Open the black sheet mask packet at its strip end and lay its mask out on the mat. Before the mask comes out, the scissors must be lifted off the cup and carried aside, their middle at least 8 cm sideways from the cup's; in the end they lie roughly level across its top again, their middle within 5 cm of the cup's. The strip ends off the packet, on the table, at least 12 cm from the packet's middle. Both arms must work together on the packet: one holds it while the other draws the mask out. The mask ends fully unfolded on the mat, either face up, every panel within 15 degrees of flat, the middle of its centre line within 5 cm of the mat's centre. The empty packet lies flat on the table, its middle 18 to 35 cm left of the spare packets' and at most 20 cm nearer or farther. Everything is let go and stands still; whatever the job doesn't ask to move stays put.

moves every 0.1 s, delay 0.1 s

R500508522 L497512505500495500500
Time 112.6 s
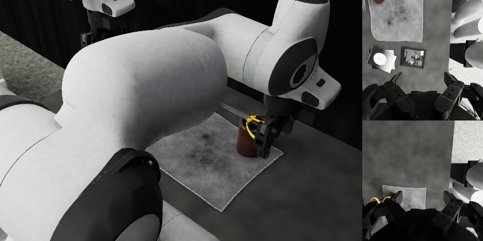C542 R546657401501600502436502424085e470573313 L449658481501600499434500425085e373574392

R499517544 L494525511500490500500
R499523558499499501500 L492534515500488500500
R501521555 L493531515500488500500
R501516551 L494527514501488500500
R499517552 L493528514501488500500
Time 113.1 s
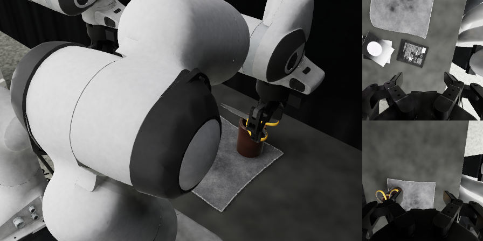C542 R545667427501600502436502423085e483567331 L445672487501600499452500412085e378571395

R499520553499499500500 L493527512500490501500
R501519553 L495523511500491501500
R501519552 L497514508501494500500
R500519552 L498510505501496500500
R500519552499499500500 L498505502
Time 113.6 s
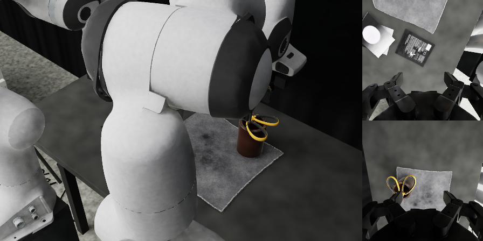C542 R544678454501600501437501422085e497568354 L443683492500600500465500406085e384569401

R501519552 L500502502
R501516547
R500514540
R500509527
R500506517
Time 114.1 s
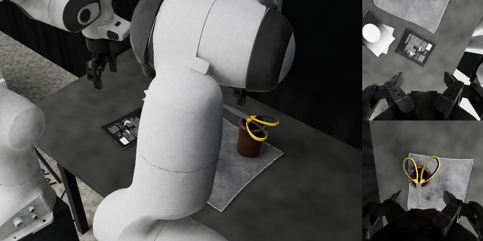C542 R544686476500600500438500422085e507575371 L443683492500600500466500406085e384568401

R501502506
R500500502
hold
hold
L501502499498500500500e500499503
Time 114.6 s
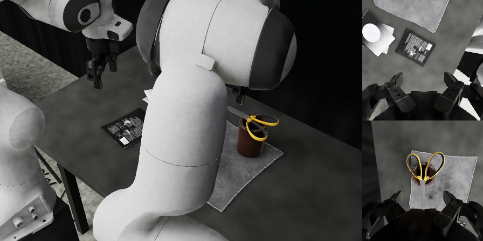C542 R544687478500600500438500422085e508576374 L443683492500600500466500406085e385568403

L502507495494498499500e501498511
L505513489488495497500e503496521
L507519484484492496500e505495531
L507523481480490496500e509495539
L507527480476487497500e515497546
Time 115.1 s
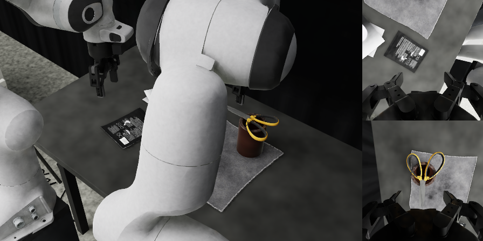C542 R544687478500600500438500422085e508576374 L444691485505597478477480405085e389567414

L507528480474485498500e523499550
L506528483475484500500e530503549
L504527486476482501500e536507544
L501526493479480503500e541511540
L498524501482480504500e546515534
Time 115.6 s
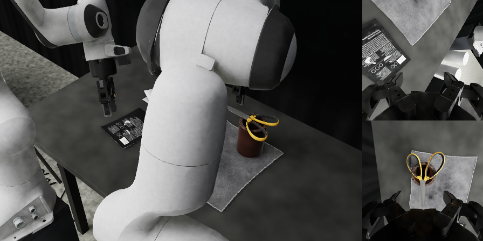C542 R544687478500600500438500422085e508576374 L445708477519578440511437423085e408570437

L497521510487480505500e551517525
L497517519490478506500e559521516
L493517531495478506500e564526512
L495509537500483505500e557526503
L501499536504486503500e544521494
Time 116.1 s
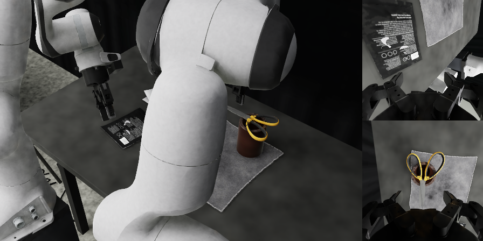C542 R544687478500600500438500422085e508576374 L442716488531574440541433439085e430579446

L502493537506489502500e538519490
L503490534507492502500e534518487
L506488528507494501500e527515487
L506488521506496500500e519511488
L504492511504498499500e510506493
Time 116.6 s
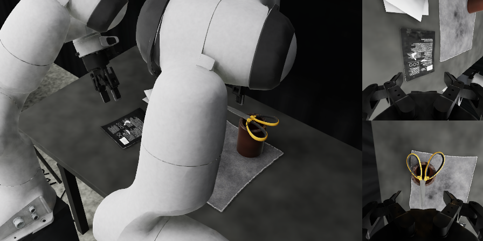C542 R544687478500600500438500422085e508576374 L443712505536582455553442438085e445587442

L502496504e504502498
L502498500
hold
hold
hold
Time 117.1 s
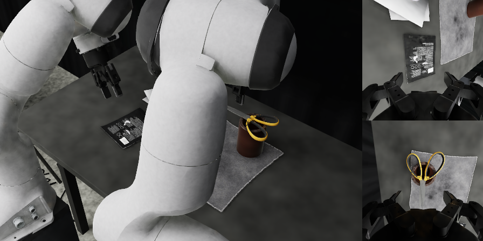C542 R544687478500600500438500422085e508576374 L444711506537582456553443437085e447589441

hold
hold
hold
R502514500500503501482
R503529499500507501482
R503533500500507500475
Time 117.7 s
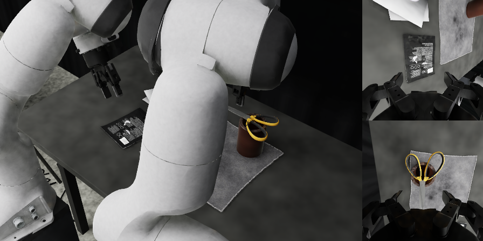C542 R545694478499600499433499426067e509578376 L444711506537582456553443437085e448589440

R501526500501505499485
R500514500501502499493
R500514499
R501515499
R501514501
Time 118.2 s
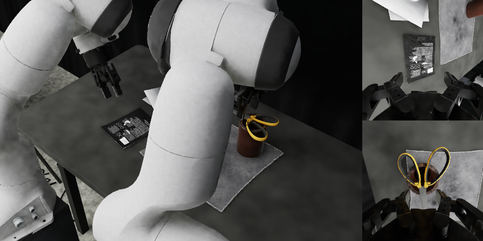C542 R545703477500600500431500428056e512581380 L444711506537582456553443437085e448589440

R501507500500500500460
R501502500500501500460
R500499500500500500460
R499500500500500500460
R499500500500500500468
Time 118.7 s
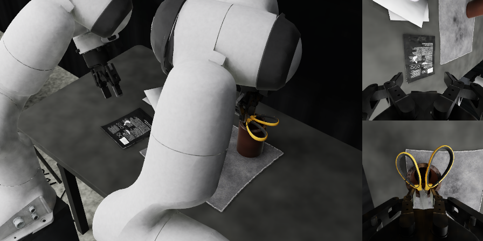C542 R546705478500600500430500428022e512582381 L444711506537582456553443437085e448589440

R500500499500500500478
R500500499500500500484
R500500499500500500484
R500500499500500500484
hold
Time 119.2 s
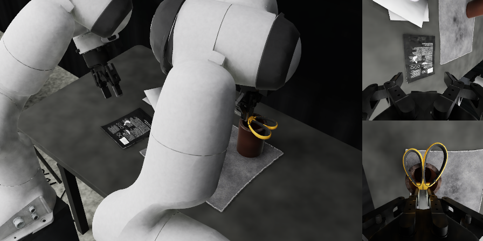C542 R545705477500600500430500428016e512581380 L444711506537582456553443437085e448591445

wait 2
R500490500 L499510510496500497472
R500480500 L498520520493500494472
R496473499 L496527527491500493460
R492476497 L498524523491501494460
R482486493500504500490 L504521512492501494465
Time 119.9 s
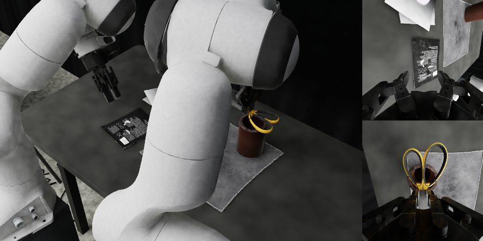C542 R544696477500600500430500428016e509578377 L443719514544573448547431444053e447599457

R476492488500508500490 L504521506492501494474
R469495485500508500490 L501519500493500495484
R468495485501508500490 L503515500494500496493
R468496484501509500490 L504509499496500497500
R467496483501509500490 L502507499497500498500
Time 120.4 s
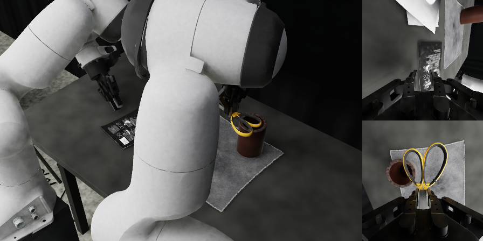C542 R529694469499600500420499440016e503573369 L445727514550562440541422452027e446608469

R471496486500507500490 L499504500
R475497488500506499490 L500502501
R484497493500505499490
R489498495501503500490
R496498500
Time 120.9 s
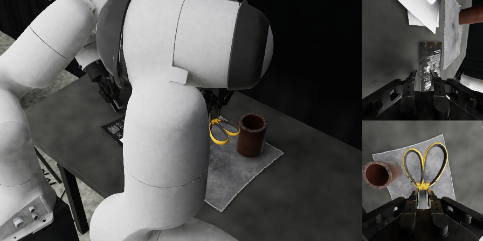C542 R517693462500600499414499448016e497570363 L445728514550562440540421453027e446610470

hold
R500498502
R500498502
R500498502
hold
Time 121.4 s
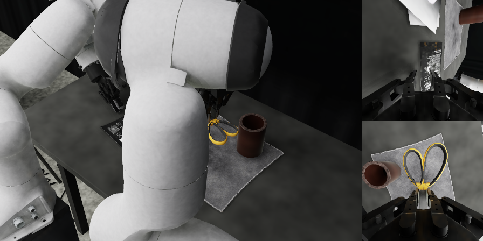C542 R517693463499600500414499449016e497570362 L445728514550561439540421453027e446610471

hold
hold
hold
R516502509500503500490
R533503517500505500490
R544505523499506500490
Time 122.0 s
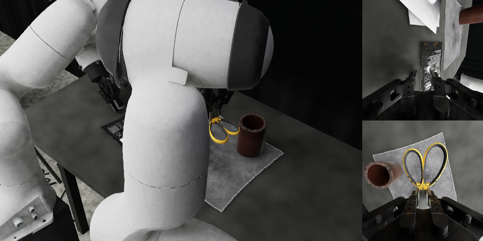C542 R524693466499600501412500452016e499571365 L445728514550561439540421453027e446610471

R540505522499506500490
R535502522500506499490
R537502521500506499490
R534507518499505500490
R528510516499504500490
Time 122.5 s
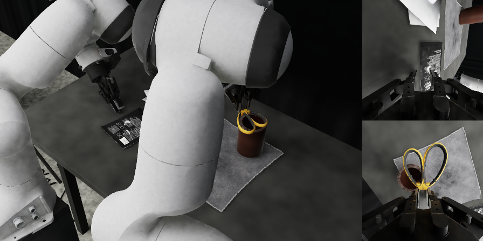C542 R545696477499600500407499463016e508578377 L445728514550561439540421453027e446610471

R514517509
R505520503
R500517500
R501510501
R501505501
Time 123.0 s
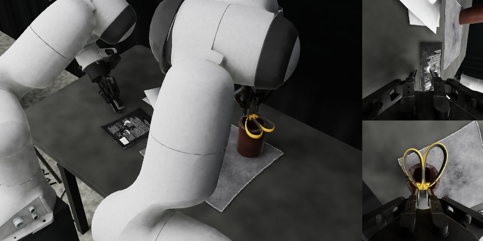C542 R548703479499600500407499464016e512582382 L445728514550561439540421454027e446610471

R501506501
R500506501
R501503500
R501500500
hold
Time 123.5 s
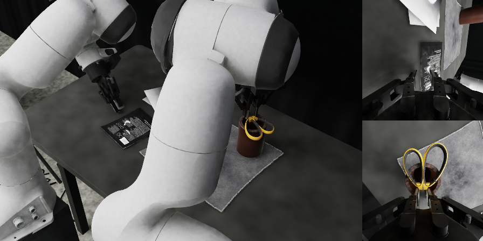C542 R548704479499600500407499464016e512583382 L445728514550561439540421454027e446610471

R500500500500500500536
R500499500500500500536
R500499500500500500535
R500500500500500500525
R499501499500500500516
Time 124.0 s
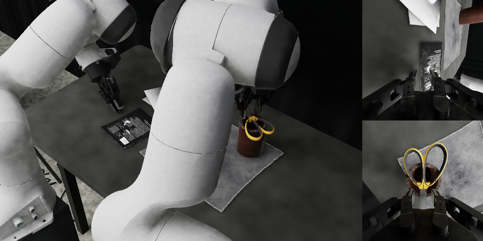C542 R548704479499600500407499464045e512582382 L445728514550561439540421454027e446610471

R500501500500500500507
R500485500
R500469501
R489465498502499502500
R479476497504497504500
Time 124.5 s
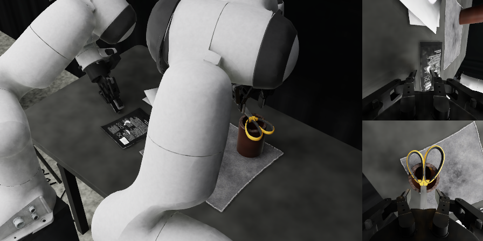C542 R545693479498600502407499463052e509578377 L445728514550561439540421454027e446610471

R460496494509495506487
R449503493513493508487
R441505490515492509481
R443504491515492509490
R446504494515492509481
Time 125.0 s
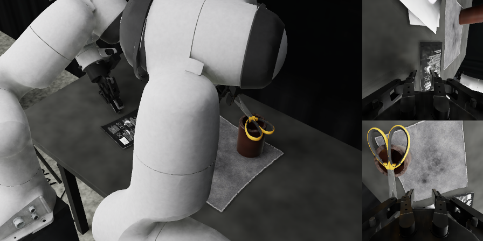C542 R520694476483596521413496451029e502573369 L445728514550561439540421454027e446610471

R446506494514493509490
R449509497514493509482
R452512500515492509491
R456518505513494508490
R458522508510495507500
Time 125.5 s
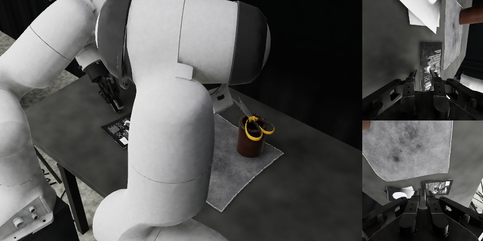C542 R493699475464584540421496439009e499573369 L445728514550561439540421454027e446610471

R460527513509495505495
R462528516510496505500
R466531517510496506495
R467531517510496506500
R473528516508497505500
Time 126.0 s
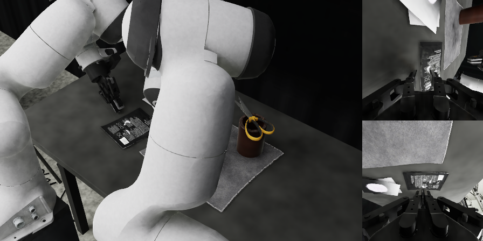C542 R473715482451572549428498431002e504582384 L445728514550561439540421454027e446610471

R475526514506497503500
R484520511503498501500
R491517509
R497511506500501500490
R497507505
